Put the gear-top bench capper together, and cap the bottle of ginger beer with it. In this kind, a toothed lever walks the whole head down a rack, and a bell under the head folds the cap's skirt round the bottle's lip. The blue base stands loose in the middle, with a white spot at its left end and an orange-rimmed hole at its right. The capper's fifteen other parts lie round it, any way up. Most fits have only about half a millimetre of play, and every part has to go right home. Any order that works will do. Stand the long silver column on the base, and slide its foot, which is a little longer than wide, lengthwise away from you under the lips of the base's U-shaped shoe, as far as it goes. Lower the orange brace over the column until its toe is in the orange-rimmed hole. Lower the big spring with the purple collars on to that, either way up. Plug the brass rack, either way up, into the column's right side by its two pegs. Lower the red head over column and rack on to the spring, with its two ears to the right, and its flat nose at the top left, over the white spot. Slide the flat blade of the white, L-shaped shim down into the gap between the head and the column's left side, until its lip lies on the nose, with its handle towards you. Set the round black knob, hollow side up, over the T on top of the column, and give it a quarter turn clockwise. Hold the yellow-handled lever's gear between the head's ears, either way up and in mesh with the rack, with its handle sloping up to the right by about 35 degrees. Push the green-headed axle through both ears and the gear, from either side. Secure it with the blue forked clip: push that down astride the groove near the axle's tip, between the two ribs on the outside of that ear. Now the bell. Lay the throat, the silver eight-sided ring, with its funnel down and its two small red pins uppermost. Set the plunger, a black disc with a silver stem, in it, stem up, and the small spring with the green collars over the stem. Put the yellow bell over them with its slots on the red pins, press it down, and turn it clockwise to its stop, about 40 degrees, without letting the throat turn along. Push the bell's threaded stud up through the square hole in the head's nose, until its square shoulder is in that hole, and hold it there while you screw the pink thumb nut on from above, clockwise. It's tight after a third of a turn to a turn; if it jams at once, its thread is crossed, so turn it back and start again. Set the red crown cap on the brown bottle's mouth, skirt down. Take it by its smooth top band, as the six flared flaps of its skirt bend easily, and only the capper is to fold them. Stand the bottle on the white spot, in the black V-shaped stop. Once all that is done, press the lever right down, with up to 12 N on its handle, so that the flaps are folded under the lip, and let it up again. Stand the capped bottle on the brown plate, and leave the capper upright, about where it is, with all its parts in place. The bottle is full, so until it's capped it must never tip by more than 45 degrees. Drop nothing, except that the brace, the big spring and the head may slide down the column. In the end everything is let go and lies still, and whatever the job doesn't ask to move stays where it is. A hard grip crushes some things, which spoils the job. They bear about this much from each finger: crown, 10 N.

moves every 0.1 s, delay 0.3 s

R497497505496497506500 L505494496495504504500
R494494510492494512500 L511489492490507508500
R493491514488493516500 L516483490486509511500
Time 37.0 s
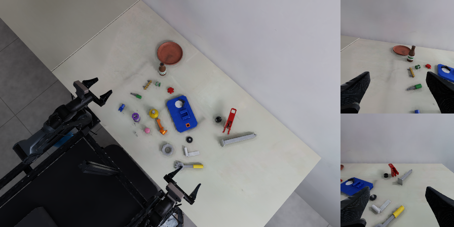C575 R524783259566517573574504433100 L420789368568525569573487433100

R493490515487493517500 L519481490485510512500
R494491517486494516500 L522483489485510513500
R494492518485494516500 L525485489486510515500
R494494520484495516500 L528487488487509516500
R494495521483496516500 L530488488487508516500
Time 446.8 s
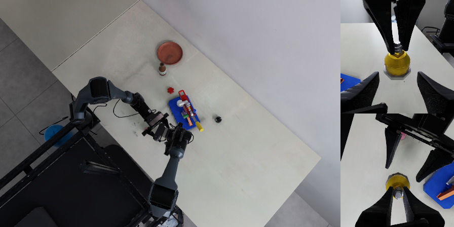C575 R500805302476597508543503590018 L495814308561534429424499435067

L510506488
L512508486
L510511485
L508512488
L507511490
L506510491
L504509492
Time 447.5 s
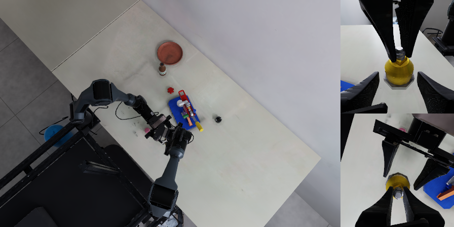C575 R500805302476597508543503590018 L499814305562533429425500434067

L504508492
L504509492
L504509492
L502508494
L501507496
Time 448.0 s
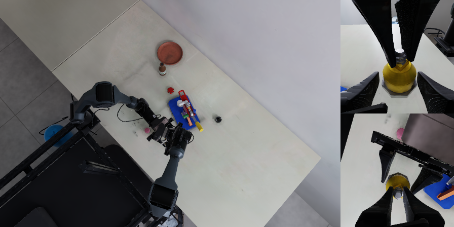C575 R500805302476597508543503590018 L501816302562533429425500434067

L500507498
L500506498
L499507498
L499507498
L499505498
L499503498
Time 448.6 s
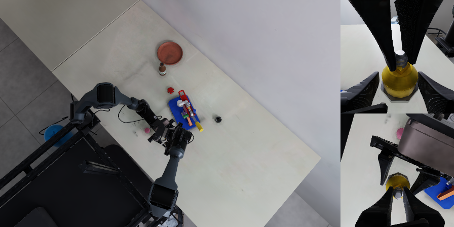C575 R500805302476597508543503590018 L502816301562533429425500434067

hold
hold
L500500500500500500460
L500500500500500500460
L500500500500500500460
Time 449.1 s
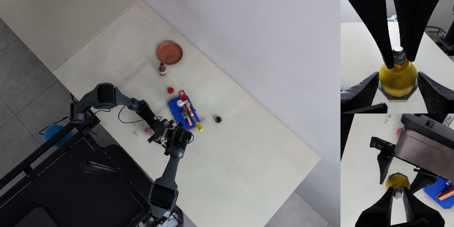C575 R500805302476597508543503590018 L502818300561535429425500434067

L500500500500500500460
L500500500500500500460
hold
hold
hold
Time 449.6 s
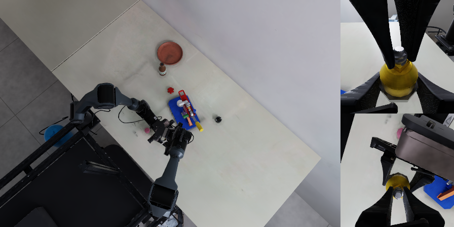C575 R500805302476597508543503590018 L502818300562535429425500434056

hold
R500500500500500500514
R500499500500500500512
R500500500500500500507
L500497499
L500496499
L500496499
R502490497501501500500 L500496499
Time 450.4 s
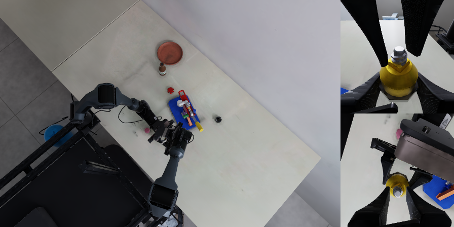C575 R500805302476597509543503590029 L502819300561536430425499434056

R505479496 L500496499
R506469496506502497500 L500496499
R507465496510503495500 L500497499
R506476497507502496500 L500497499
R505489497503501497500 L500498500
R503498497
R503499498
R502499498
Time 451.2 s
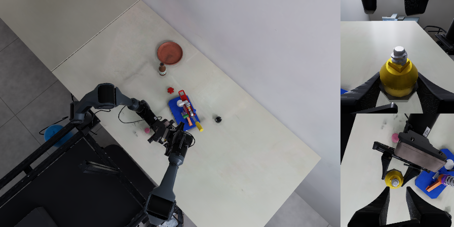C575 R501795302479596518545493589029 L502819300561535429425499434056

R502499498
R502499498
hold
hold
hold
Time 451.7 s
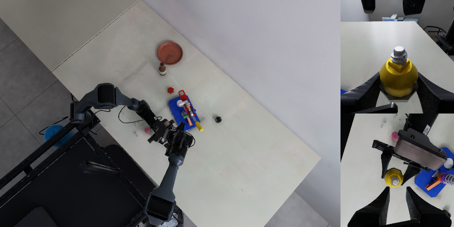C575 R502794302480596518545493589029 L502818300561535429425499434056

hold
L502498515500497500490
L504496530500494500490
L504495536500493501490
L503496541500492501490
L502497541500492502490
L501498538500493502490
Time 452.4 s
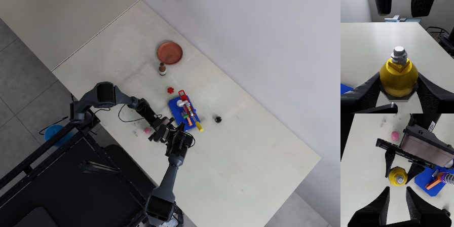C575 R502794301481596518545493589029 L503817305564534431427500432056

L501497539500492502490
L502497541501492502490
L502497538501492502490
L503498541501492502490
L505497543501491502490
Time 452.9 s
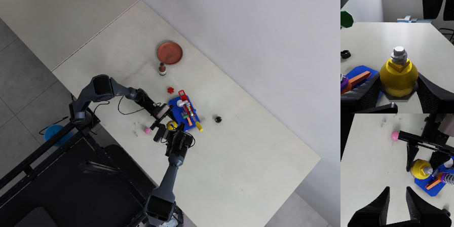C575 R502794301481596518545493589029 L505814321572534439435500424056

L506497541501492502490
L506496543502491502490
L506496545502491502490
L505497542502491502490
L505497544502491502490
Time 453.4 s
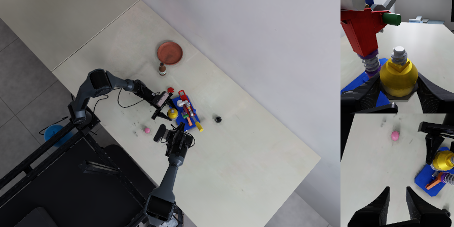C575 R502794301481596518545493589029 L506812337578534447444499417056

L505497542501491502490
L505497540501492502490
L504500530501494502490
L509502515501496502490
L513504504501498502490
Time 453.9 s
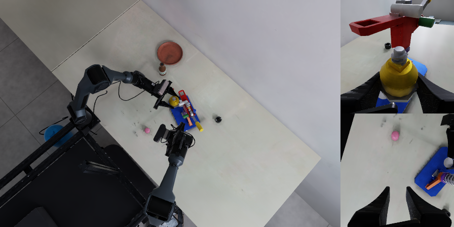C575 R502794301481596518545493589029 L509809352583535457454500411056

L515505501501498503490
L512506499500499503490
L511505500500498503490
L511505501
L511506501
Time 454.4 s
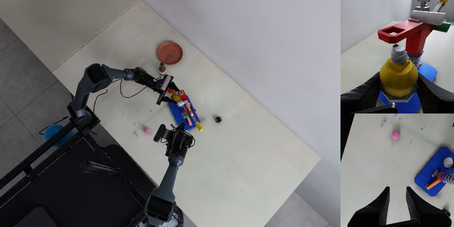C575 R502794301481596518545493589029 L512807357585535460457501410056

L511506501
L511505501
L511505502
L508505503
L505505503
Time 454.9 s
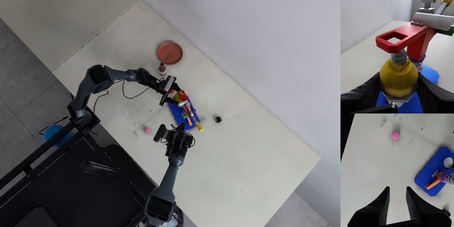C575 R502794301481596518545493589029 L516807356584536460457501410056

L503506503
L503506503
L503506504
L503506504
L503505503
L502503502
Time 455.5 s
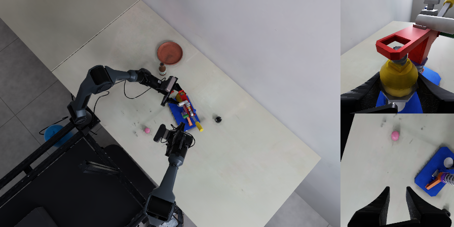C575 R502794301481596518545493589029 L517807355584536460457501410056

hold
hold
hold
hold
L498499501
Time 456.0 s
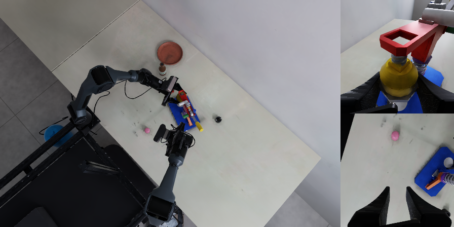C575 R502794301481596518545493589029 L518809356584538462459500409056

L497497502
L497498502
L497498502
L497495501
L498492500
L498489500
L498487501
L498486502
L498486502
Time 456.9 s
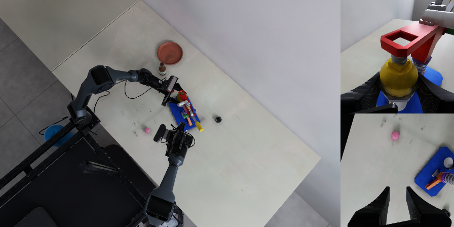C575 R502794301481596518545493589029 L518808356584538461459499409056

L499486502
L499486502
L499486502
L498486502
L498489502
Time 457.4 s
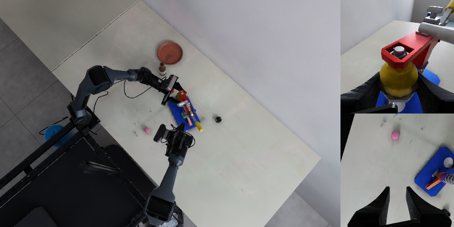C575 R502794301481596518545493589029 L518804356584538461458498409056

L499492502
L499495502
L499495502
L499495502
L499495502
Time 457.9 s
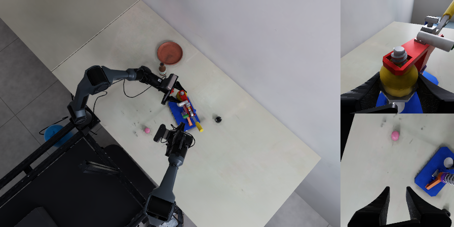C575 R502794301481596518545493589029 L518802356584538461458498409056

L499495502
L499497501
L499498502
L500498502
L500499502
hold
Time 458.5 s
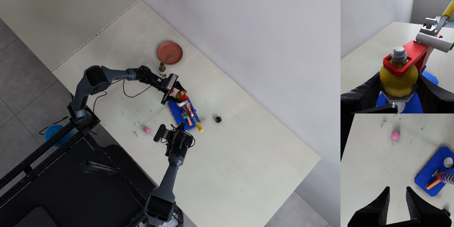C575 R502794301481596518545493589029 L517801356584538461458500409056

hold
R488508505503506503500
R476516509506512505500
R477515510506512505500
R474515514508514506507
R470516515509516507507
R476512513508514506500
R474513512508515507505
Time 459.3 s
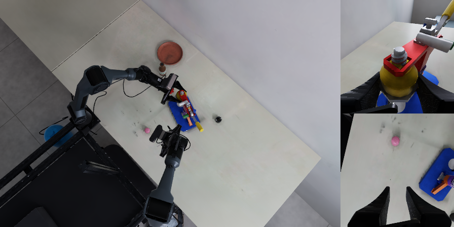C575 R497799301479596521552493585029 L517801356584538461458500409056

R470515512508518508505
R478512510506514507500
R477513510506516507500
R474515509507518508500
R470520508508521509508
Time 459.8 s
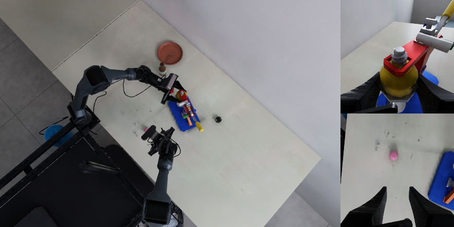C575 R485806305477591534569491572039 L517801356584538461458500409056

R470521507508523509508
R475520508508523509507
R479520507507523508500
R488514506505517505500
R492513506505518505500
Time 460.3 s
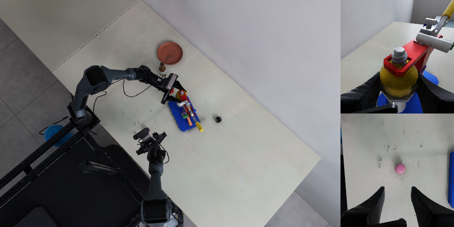C575 R473813306478586547585493553048 L517801356584538461458500409056

R493513506506518505500
R496511505505515504500
R498510506506517504500
R499509507508518504500
R501507506507514502500
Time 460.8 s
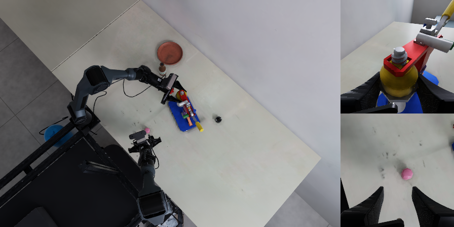C575 R467819307484580557595497531050 L517801356584538461458500409056

R505505506508516503500
R507505507509518503500
R509503508510519503500
R511501509511518503500
R511499508510515502500
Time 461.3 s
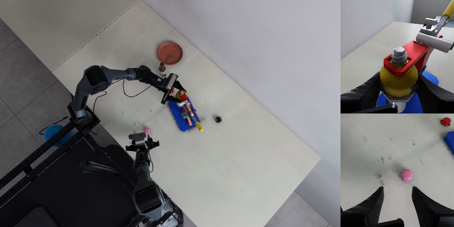C575 R466822309493574567599499512050 L517801356584538461458500409056

R509499506507510501500
R506500503504506500500
R504501501502503499500
R504502500
R504502500
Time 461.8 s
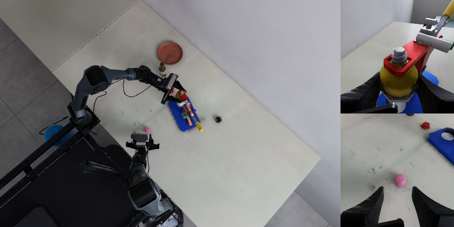C575 R468822312504566575600502493050 L517801356584538461458500409056

R504502500
R502501500
hold
hold
hold
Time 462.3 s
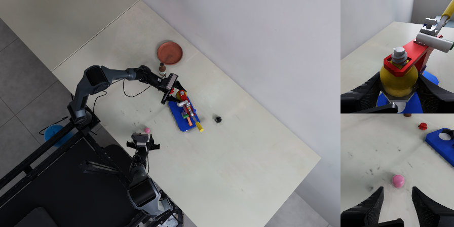C575 R469822312505565576600502492050 L517801356584538461458500409056

hold
R501506507500500500491
R502510513500500500491
R500511517
R499506519
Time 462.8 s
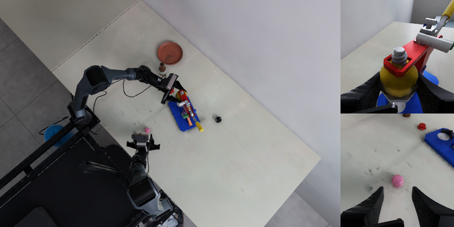C575 R469823312506565576600501491048 L517801356584538461458500409056

R498502517
R498501515
R498501514
R498500513
R498500513
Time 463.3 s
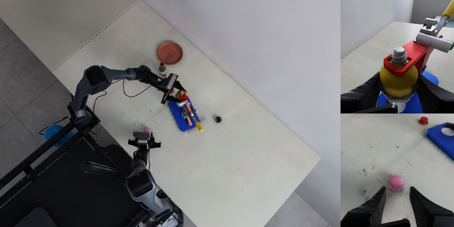C575 R470828315507566574600501490042 L517801356584538461458500409056

R499500513
R499499512
R498498510
R498496509
R498496508
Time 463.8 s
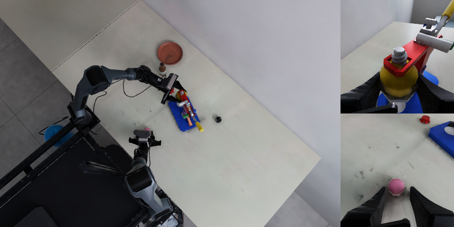C575 R471830318507566574600501490042 L517801356584538461458500409056

R498495507
R498495507
R497495507
R498496505
R499498503
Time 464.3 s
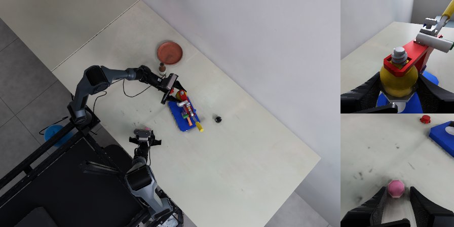C575 R471831319507566575600501490042 L517801356584538461458500409056

hold
hold
R500500500500500500460
R500500500500500500460
R500500500500500500475
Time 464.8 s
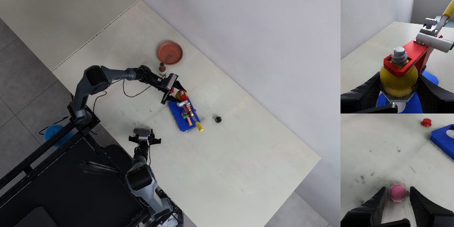C575 R470830320506565576600501491042 L517801356584538461458500409056

R500500500500500500475
R500500500500500500475
R500495500
R500491500
R500478499
R501468499
R501476498
R501488498
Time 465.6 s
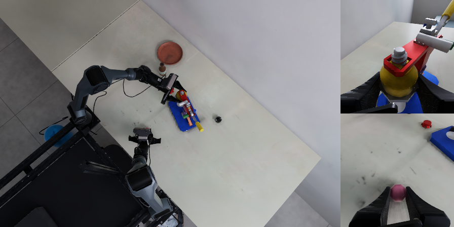C575 R470828320505565576600501492027 L517801356584538461458500409056

R500497497
R499499498
R499499498
R499498498
R499498499
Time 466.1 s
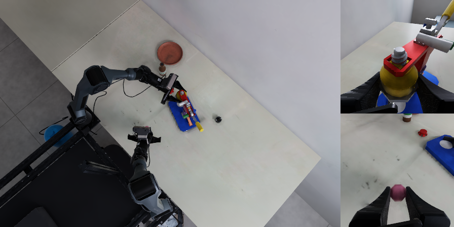C575 R471821321506565576600501491027 L517801356584538461458500409056

hold
hold
hold
hold
R499488506497495503490
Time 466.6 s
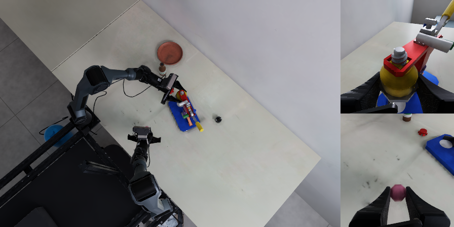C575 R470821320506565576600502491027 L517801356584538461458500409056

R499477512494491505490
R505463515494487506490
R509456514496484505490
R519452512498485503490
R525451510500485501490
R532452509502487499490
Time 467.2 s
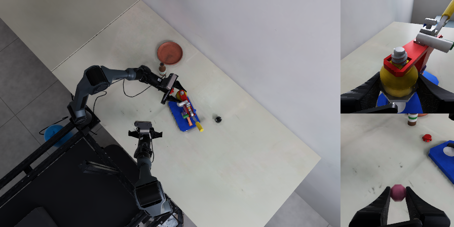C575 R471812325495568573600509499027 L517801356584538461458500409056

R535454509503488499490
R539456508503489498490
R541458508503489497490
R544461508503488496490
R546464509502486495490
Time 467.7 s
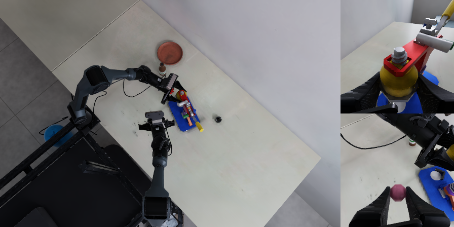C575 R484791330481566572598511516027 L517801356584538461458500409056

R541477514500484495490
R536489518499482495490
R526499515498484496490
R514509518497487498490
R505515521497489499490
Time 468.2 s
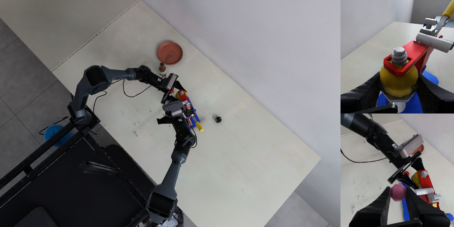C575 R503773337472563573594504534027 L517801356584538461458500409056

R501518522497491500490
R500518519497493500490
R498515516498494500490
R498512512498495500490
R499511509498496500490
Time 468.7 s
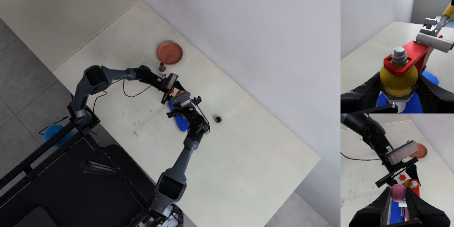C575 R509774345462564567588501548027 L517801356584538461458500409056

R500511506498497500490
R501511505
R501512505
R501512506
R501511505
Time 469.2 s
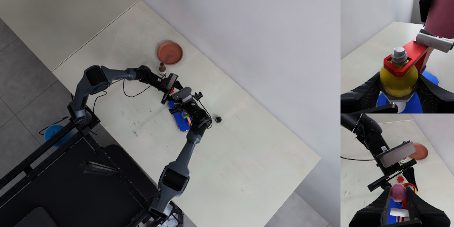C575 R511777350460564566586501551027 L517801356584538461458500409056

R500509503
R499507501
R498506500
R498506500
R498506500
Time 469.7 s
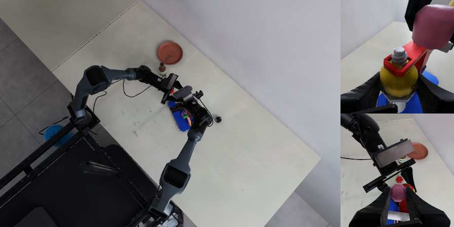C575 R511779352460565565586501552027 L517801356584538461458500409056

R499504500
R500502500
hold
hold
hold
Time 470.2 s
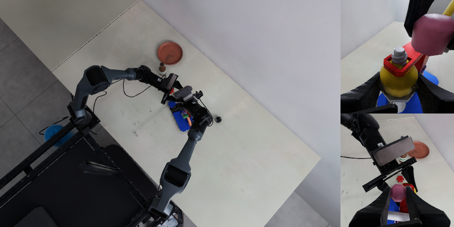C575 R511780352459565564585502552027 L517801356584538461458500409056

R503500505
R506499509
R506500509
R505500507
R505500507
R505499507
R506499507
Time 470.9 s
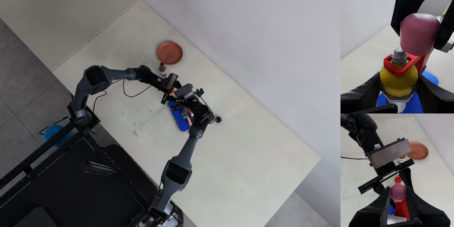C575 R512780355459565564585500553027 L517801356584538461458500409056

R505500505
R504502502
R504503501
R503503500
R503502500
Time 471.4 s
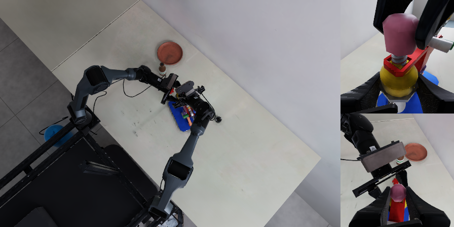C575 R514780358459565563584501554027 L517801356584538461458500409056

R503501500
R503500499
R502500499
R503500499
R503500499
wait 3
